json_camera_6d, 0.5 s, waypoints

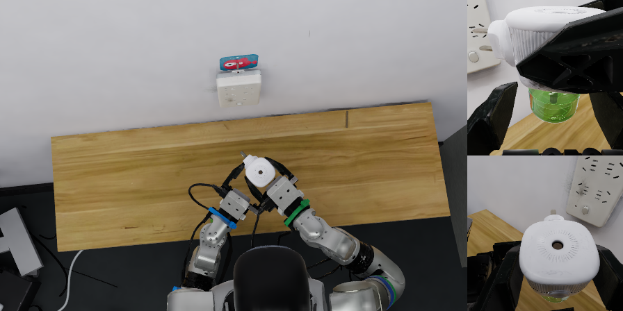R 52 32 1264, -65 -67 36, 72 -69 2, 55. L 56 38 1304, 59 -80 11, 80 59 -6, 66. Camera 1481, 0 -22 -97
{"right": {"position": [0.052, 0.032, 1.264], "rotation": [-0.237, -0.267, -0.934, 0.720, -0.693, 0.016], "gripper": 0.055}, "left": {"position": [0.056, 0.038, 1.304], "rotation": [0.015, -0.126, -0.992, 0.805, 0.590, -0.063], "gripper": 0.066}}

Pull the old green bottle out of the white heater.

{"right": {"position": [0.052, 0.032, 1.264], "rotation": [-0.237, -0.268, -0.934, 0.720, -0.694, 0.016], "gripper": 0.014}, "left": {"position": [0.058, 0.036, 1.305], "rotation": [0.012, -0.132, -0.991, 0.804, 0.590, -0.069], "gripper": 0.000}}
